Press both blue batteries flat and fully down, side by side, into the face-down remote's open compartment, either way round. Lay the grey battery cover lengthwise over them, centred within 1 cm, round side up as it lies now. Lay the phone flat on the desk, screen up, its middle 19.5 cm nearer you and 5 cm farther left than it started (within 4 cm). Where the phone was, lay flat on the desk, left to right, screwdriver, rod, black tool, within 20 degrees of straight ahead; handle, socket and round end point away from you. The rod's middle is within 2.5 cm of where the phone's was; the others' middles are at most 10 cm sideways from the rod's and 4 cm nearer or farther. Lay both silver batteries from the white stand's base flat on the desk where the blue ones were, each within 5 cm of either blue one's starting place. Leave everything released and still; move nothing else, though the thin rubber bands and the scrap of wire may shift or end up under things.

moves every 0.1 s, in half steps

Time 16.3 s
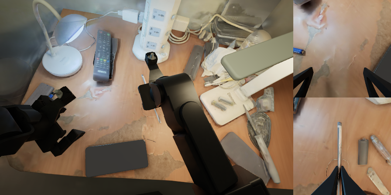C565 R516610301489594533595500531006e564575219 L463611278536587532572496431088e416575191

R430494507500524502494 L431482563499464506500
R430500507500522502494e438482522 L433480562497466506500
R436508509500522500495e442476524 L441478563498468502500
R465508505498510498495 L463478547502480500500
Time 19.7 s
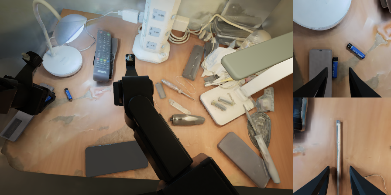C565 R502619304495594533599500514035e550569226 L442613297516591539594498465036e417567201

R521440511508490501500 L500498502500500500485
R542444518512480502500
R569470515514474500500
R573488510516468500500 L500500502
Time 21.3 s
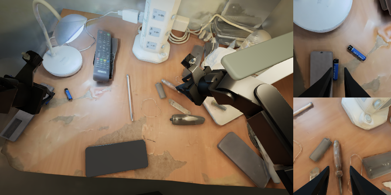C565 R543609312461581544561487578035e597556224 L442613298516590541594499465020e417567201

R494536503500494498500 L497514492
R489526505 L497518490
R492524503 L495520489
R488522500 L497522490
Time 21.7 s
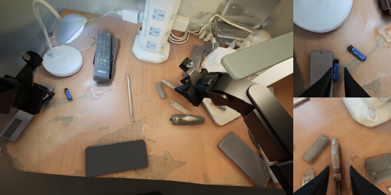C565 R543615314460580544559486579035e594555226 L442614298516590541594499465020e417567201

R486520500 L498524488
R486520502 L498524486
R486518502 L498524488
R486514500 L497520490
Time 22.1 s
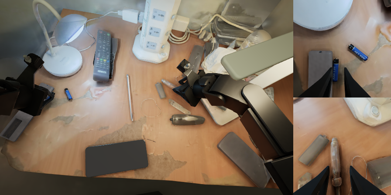C565 R543618315460580544559486579035e593555227 L441616297516590541594499465020e418568201

R488510496 L497516490
R488506498 L499514490
R488504498 L499514490
R488504498 L499512492
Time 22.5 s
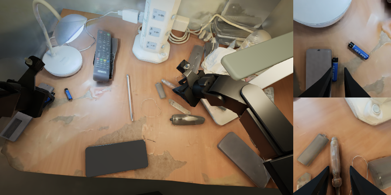C565 R543618315460581544559486579035e592555227 L441617296516590540594499465020e418568200

R486504496 L499504496
R488502496
R494500499
hold
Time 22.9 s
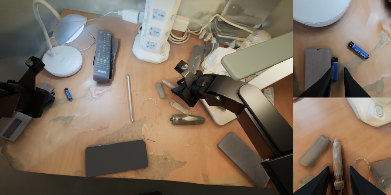C565 R542619314460581543559486580035e591556228 L441617296516590540594499465020e418568200

hold
R496500499500500500470
R498500500500500500470
R500500498500500500485
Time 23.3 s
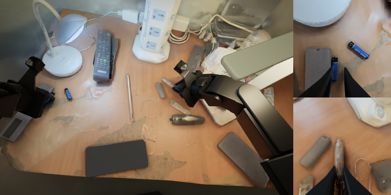C565 R541619314460581543559486580014e591556228 L441617296516590540594499465020e418568200

R500500500500502500492
R500476500500500500492
R498452500500500500492
R474442496501510506490
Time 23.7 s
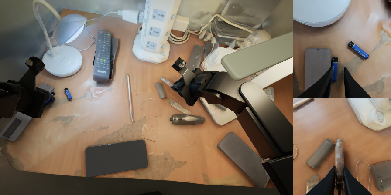C565 R540614314462582543560486579014e591557227 L441617296516590540594499465020e418568200

R461450493501520506490
R437476475499522508490
R419492471499524510490
R403494469498524514490
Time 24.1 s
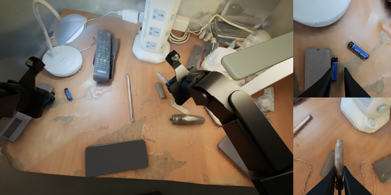C565 R533610312470582549574487567014e589563223 L441617296516590540594499465020e418568200

R409490471498526512490
R425492476499528508490
R425494476499526510490
R425496476499528510490
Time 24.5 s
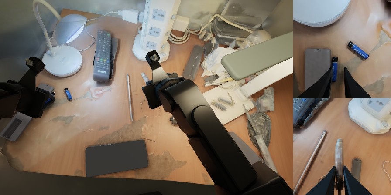C565 R516608308478581555588493546014e575572220 L442617296516590540594499465020e418568200

R425498474497528510490
R423500473497528510490
R427500476497528508490
R427506474495528507490
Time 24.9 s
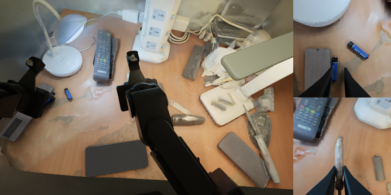C565 R502606304486580559597498525014e560576219 L442617296516590540594499465020e418568200

R438512477493526507490
R458520480491516505490
R486532496496508499490 L506500499
R503538506498506500490 L510502499
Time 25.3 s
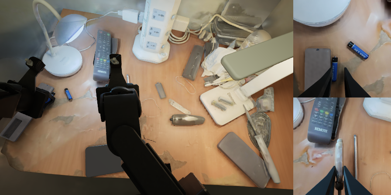C565 R492609302489580559599501516014e549577218 L442617296516590541594499465020e418568200

R511544506494506499490 L508502497
R504536503494504499490 L510500499
R496528497494502501490 L512502500
R496520501 L512504500
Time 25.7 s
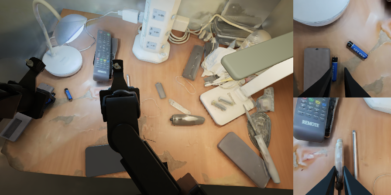C565 R493615303491581558599500515014e548576218 L442617296516590541594499466020e418569200

R501518504e504490513 L514506498
R503518505e506488515 L516510498
R507516507 L519512496
R515518506 L517514496
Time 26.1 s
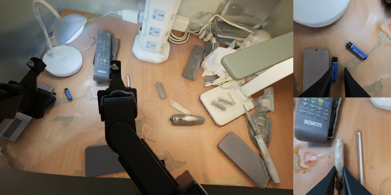C565 R491617303490581558599502515014e547575219 L442617296516590542594499466020e418569200

R514514504 L515514496
R510508503 L515514494
R510504503 L513514494
R508504503 L513514494
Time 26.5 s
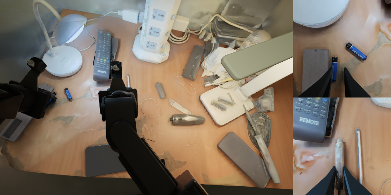C565 R492618303491581557599501514014e547575219 L443617296516589542594499466020e418569200

R508504501 L513514494
R508504503 L511512493
R508502503 L511514493
R508502503 L511514493
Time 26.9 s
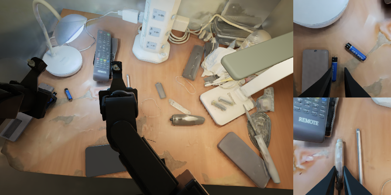C565 R492618303490582557599502514014e547575219 L443617296516589542594499466020e418569200

R508502501 L511514493
R504502501 L511514493
L509514493
L509514493
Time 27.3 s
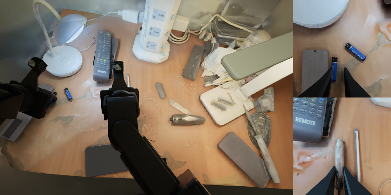C565 R493618304491582557599502514014e548575220 L443617297516589542594499466020e418569200

L511514493
L511514493
L509512493
L507512493
L507514493
R498500498500500500514 L507512493
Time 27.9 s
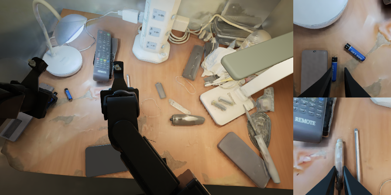C565 R493618304491582557599502514014e548575220 L443617297516589542594499466020e419569200

R498498498500500500511 L507512493
R498474500500500500509 L507514493
R498452500 L507514493
R523438511500494500500 L507512493
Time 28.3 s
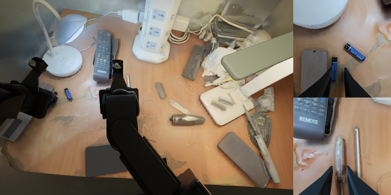C565 R493615302490584553599503515024e549574220 L443617297516589542594499466020e419569200

R552442517495488495500 L507512493
R580468521491492493500e575478524 L506504499
R578488517491492495500e568480517 L503496505
R569496511491490495500 L499492508
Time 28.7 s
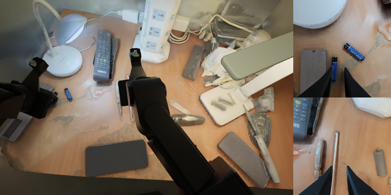C565 R506610305489589545598501522024e561570224 L444617296516590541594499465021e419569200

R566498507490492497500 L492486515
R571494512490492497500 L492486515
R573490514490492497500 L492486515
R551492513494498497500 L492486513
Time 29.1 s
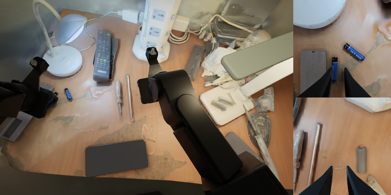C565 R518610306489592537596500529024e570568226 L444617296516590540594499465021e419569201

R543496512496498497500 L494490513
R538504503492494499500 L494494513
R546502506492498497500 L492498513
R547500510495502495500 L494494513
